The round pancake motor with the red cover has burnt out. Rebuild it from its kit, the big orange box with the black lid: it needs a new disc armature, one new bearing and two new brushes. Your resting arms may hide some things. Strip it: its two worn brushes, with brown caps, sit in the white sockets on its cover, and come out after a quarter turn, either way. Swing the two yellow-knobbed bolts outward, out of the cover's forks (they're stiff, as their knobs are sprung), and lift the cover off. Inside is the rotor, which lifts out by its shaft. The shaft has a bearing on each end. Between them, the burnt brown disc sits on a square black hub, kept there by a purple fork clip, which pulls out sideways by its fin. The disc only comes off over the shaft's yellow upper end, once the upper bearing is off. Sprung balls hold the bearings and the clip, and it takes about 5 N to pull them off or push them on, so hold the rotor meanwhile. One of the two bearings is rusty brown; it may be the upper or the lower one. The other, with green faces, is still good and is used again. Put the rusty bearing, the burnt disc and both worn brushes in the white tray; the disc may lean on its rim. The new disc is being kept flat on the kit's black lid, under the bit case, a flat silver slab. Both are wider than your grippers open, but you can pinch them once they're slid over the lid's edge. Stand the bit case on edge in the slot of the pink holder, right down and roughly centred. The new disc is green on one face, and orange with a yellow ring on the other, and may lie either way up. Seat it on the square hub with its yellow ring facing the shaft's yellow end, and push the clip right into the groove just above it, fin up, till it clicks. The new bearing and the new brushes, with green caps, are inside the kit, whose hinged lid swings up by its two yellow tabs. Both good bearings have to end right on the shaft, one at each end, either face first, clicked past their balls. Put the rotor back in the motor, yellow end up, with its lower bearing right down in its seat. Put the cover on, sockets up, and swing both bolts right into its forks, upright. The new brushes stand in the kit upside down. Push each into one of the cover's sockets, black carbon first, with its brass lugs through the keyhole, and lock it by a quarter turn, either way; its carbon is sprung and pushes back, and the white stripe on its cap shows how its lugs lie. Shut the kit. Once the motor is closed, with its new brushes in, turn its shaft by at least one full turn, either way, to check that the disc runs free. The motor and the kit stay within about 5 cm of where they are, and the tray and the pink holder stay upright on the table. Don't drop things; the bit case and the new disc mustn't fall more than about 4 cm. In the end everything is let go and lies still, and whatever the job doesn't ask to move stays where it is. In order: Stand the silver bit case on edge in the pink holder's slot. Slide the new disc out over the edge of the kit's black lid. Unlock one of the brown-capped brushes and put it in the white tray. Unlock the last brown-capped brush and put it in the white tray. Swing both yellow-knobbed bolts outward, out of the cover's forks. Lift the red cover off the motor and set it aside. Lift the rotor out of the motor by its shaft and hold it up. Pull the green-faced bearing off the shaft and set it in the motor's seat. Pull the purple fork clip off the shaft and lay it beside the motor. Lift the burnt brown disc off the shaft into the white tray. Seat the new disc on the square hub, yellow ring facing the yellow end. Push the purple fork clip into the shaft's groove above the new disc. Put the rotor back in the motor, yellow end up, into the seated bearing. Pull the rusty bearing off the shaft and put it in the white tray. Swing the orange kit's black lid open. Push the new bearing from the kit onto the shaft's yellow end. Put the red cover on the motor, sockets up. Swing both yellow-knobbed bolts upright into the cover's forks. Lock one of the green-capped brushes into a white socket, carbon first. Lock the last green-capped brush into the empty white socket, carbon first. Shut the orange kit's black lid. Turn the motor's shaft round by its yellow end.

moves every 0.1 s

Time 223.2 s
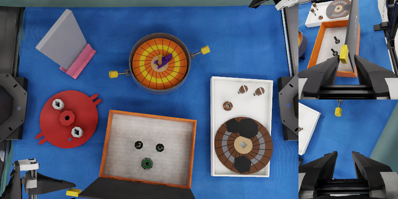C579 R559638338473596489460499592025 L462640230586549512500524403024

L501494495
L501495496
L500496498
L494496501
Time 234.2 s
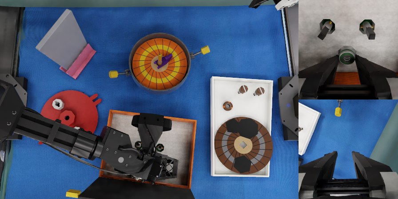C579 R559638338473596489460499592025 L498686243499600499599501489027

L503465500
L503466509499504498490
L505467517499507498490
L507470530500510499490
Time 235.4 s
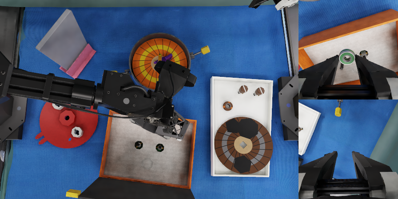C579 R559638338473596489460499592025 L503669271497600500590503456027

L507480538499514498490
L506483532499508498490
L505485532500508498490
L504486533500512499490
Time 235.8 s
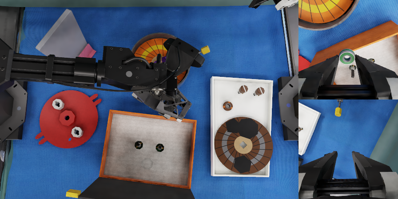C579 R559638338473596489460499592025 L504665282497600500583503444027

L505486537500515499490
L504490530500509499490
L504491531500508499490
L504491533500511499490
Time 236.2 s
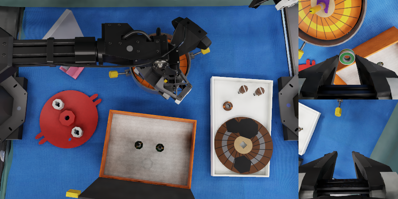C579 R559638338473596489460499592025 L505661293497600500574502433027

L504490537500514499490
L503493530499509499490
L502493531500508499490
L503493528500510499490
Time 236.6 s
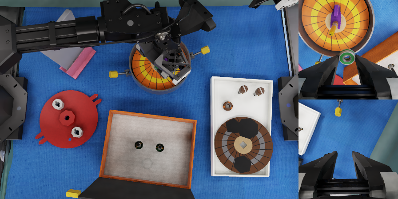C579 R559638338473596489460499592025 L506658305498600500565501424027

L503494527500510499490
L503494525500508498490
L502496518500505499490
L501503510499504499490
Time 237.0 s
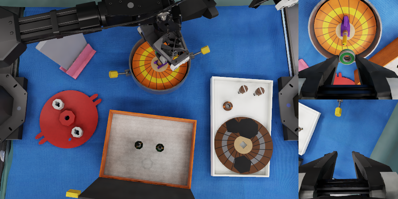C579 R559638338473596489460499592025 L506656312499600500559501419027

L501508505500503500490
L500510505
L499511504500502500490
L497511504
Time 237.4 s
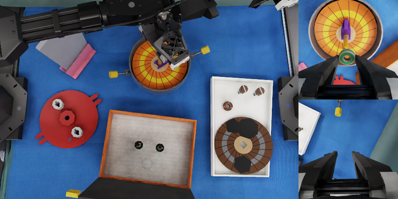C579 R559638338473596489460499592025 L507658313500600500557500418027

L497511503
L498512502
L499512501
L498511501
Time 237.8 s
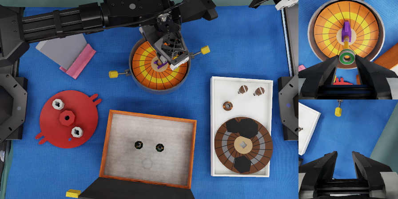C579 R559638338473596489460499592025 L507661314500600500557500418027

L498507501
L497506501
L498504501
L497506501
L497505502
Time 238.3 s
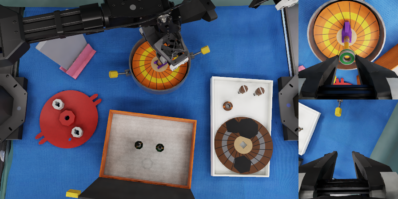C579 R559638338473596489460499592025 L507662314500600500556501417027

L499503501
L499502500
hold
hold
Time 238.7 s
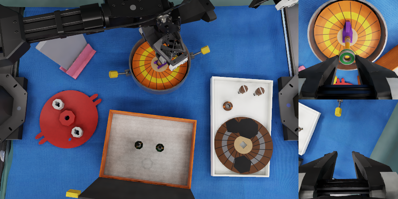C579 R559638338473596489460499592025 L506662314499600500556501417027

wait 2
L499500499500500499490
L498501499
L498502500
L500501500
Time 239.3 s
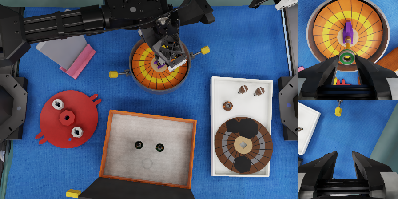C579 R559638338473596489460499592025 L506665314498600500556501417027

L500502500
L500501500
L500502500
L500503500
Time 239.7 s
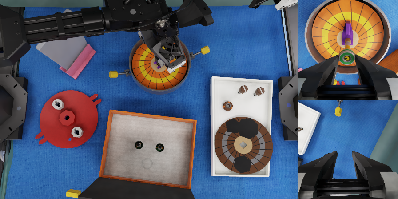C579 R559638338473596489460499592025 L506667314499600500556501417027

L500504500
L500502500
L501503500
L500505500
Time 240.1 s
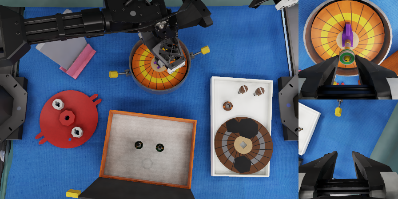C579 R559638338473596489460499592025 L506668314500600500556500417027

L500505500
L500507500
L500509500
L500508500
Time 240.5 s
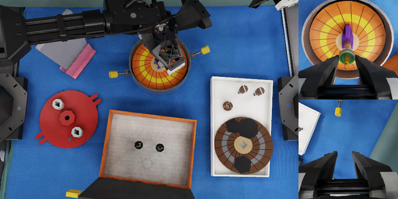C579 R559638338473596489460499592025 L506670314500600500556500417027

L500508500
L500508500
L499508500
L500509499
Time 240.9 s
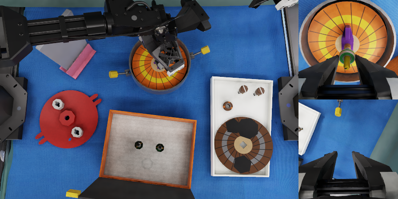C579 R559638338473596489460499592025 L506673314500600500556500417027

L500508500
L499508500
L499508500
L499509500
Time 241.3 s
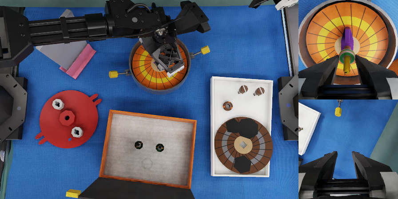C579 R559638338473596489460499592025 L506675314501600500556500417027

L499510500
L500500500
L500500500
hold
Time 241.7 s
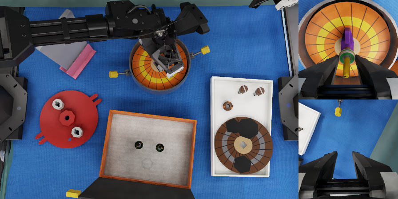C579 R559638338473596489460499592025 L506676314500600500556500417027

L502498500
L502498501
L503501500500500498490
L504505501
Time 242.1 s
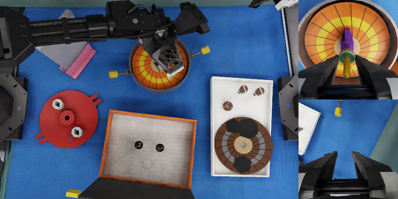C579 R559638338473596489460499592025 L506676314501600500556500417027

L502505501
L501507500
L500510500
L500510500
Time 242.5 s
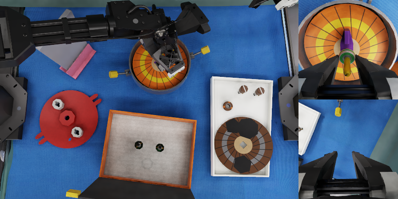C579 R559638338473596489460499592025 L507676314502600500556499417027

L500509500
L500508499
L500509500
L500509500
L500509500
L500509500
L500508500
L500508500
L500509500
L500508500
L500508500
L500507500
L500507500
L500507500500500500514
L500507500501500500513
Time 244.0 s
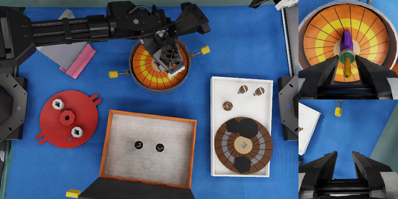C579 R559638338473596489460499592025 L507677314502600500556499417033

L499507500500500500511
L499503499
hold
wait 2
L500482500
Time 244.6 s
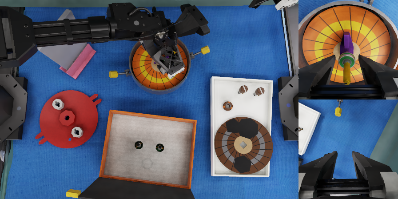C579 R559638338473596489460499592025 L507679314501600500556500417039

L502462500501500498500
L503453500501500498500
L504449501501500497500
L504462500
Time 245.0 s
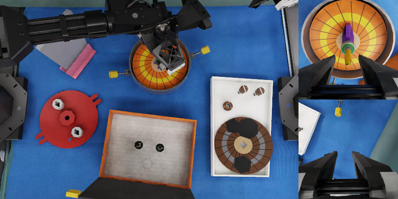C579 R559638338473596489460499592025 L506670314498600500556501417039

L504474500501500497500
L505482501501500497500
L505483501501500496500
L505484501501500496500
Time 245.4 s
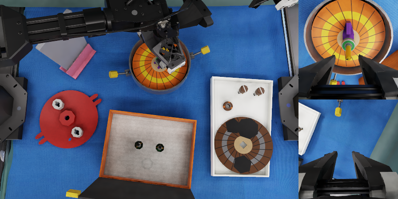C579 R559638338473596489460499592025 L506667314498600500556501417039

L505485501501500496500
L504488500501500497500
L503492500
L502495500
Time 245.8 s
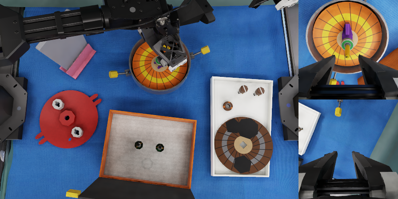C579 R559638338473596489460499592025 L507664314501600500556500417039

L500498500
hold
hold
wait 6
L478506487500506502506
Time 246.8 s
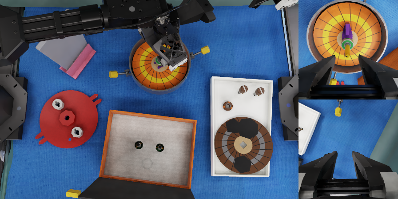C579 R559638338473596489460499592025 L506664314501600501555500417040

L456511473500513503506
L443512464500518503509
L440513460500519503506
L439515461500519503509
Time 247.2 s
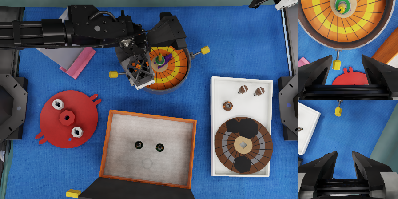C579 R559638338473596489460499592025 L487666303499600501538502408051

L439516463499518503506
L439517465499518502509
L437518465499518502506
L437519465499518502500
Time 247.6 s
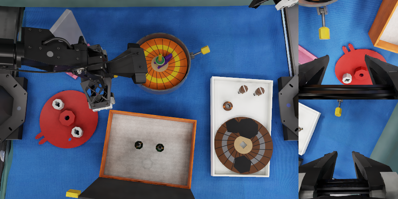C579 R559638338473596489460499592025 L466669292500600502517502401060

L437521464499518503500
L437521465499518503500
L435521466499518503500
L446527473499515503500
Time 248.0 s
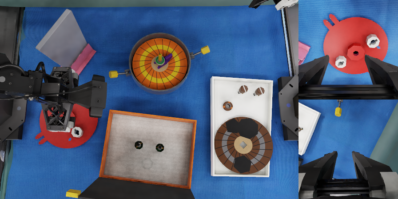C579 R559638338473596489460499592025 L446673280502600501495501400061

L457533480499512503500
L475534490499507504500
L487532495499503504500
L492523498500501505500
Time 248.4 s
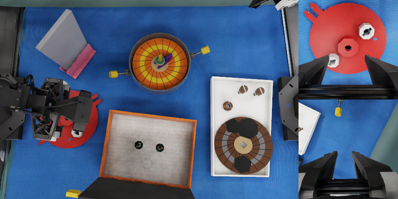C579 R559638338473596489460499592025 L439681276504600500488500401061

L492517499500500506500
L491513499500501506500
L491513499500501506500
L492512500500500506500
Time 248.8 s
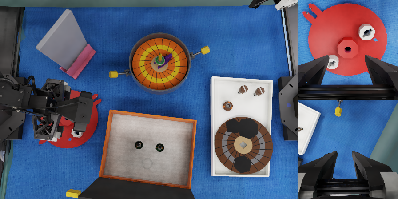C579 R559638338473596489460499592025 L439682276504600500487500401061

L491512500500500506500
L493508500500500504500
L496505500
L498503500
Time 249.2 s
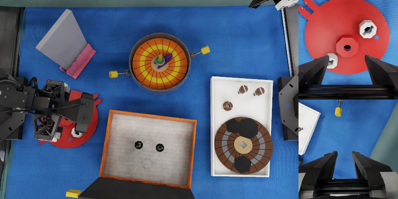C579 R559638338473596489460499592025 L437684276500600500487500401061

hold
hold
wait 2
L500506500
L500513500
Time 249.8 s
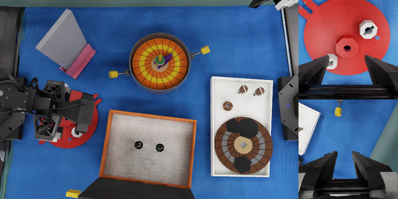C579 R559638338473596489460499592025 L437686276499600500487500401061

L500510500
L501510499
L500511499
L500511500
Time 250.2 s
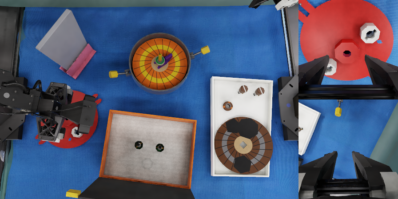C579 R559638338473596489460499592025 L438690276499600500487500401061

L499507500
L500506500
L499507500
L500508500
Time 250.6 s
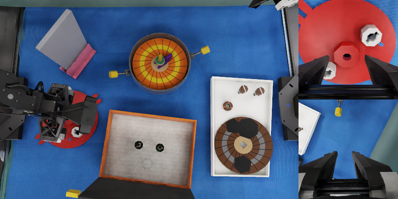C579 R559638338473596489460499592025 L438692276499600500487500401061

L500508500
L499507500
L500503500
hold
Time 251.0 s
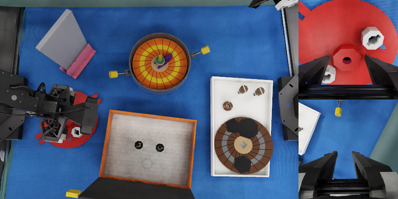C579 R559638338473596489460499592025 L438694276499600500487500401061

hold
hold
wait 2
L499500500501500500460
L499500500501500500460
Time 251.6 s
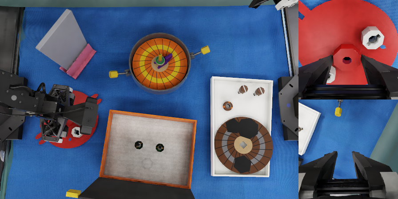C579 R559638338473596489460499592025 L437694276499600500487500401045

L499500500500501500460
L500500500500500500460
L500500500500500500460
L500500500500500500460
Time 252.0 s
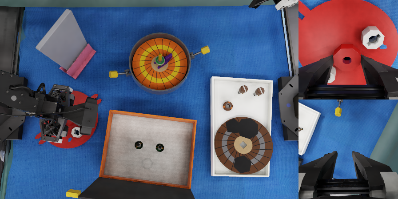C579 R559638338473596489460499592025 L437694276499600500487500401044

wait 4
L502487500500500499490
L505474499500500498490
L510464501
L518460502502501497490
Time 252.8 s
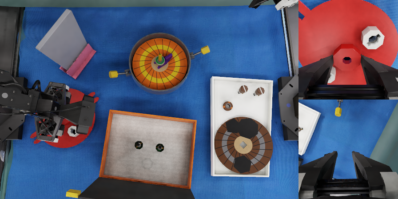C579 R559638338473596489460499592025 L437687276498600501486501401044

L528456507504502497490
L537453511506503497490
L548453514506503498490
L555456517506504498490
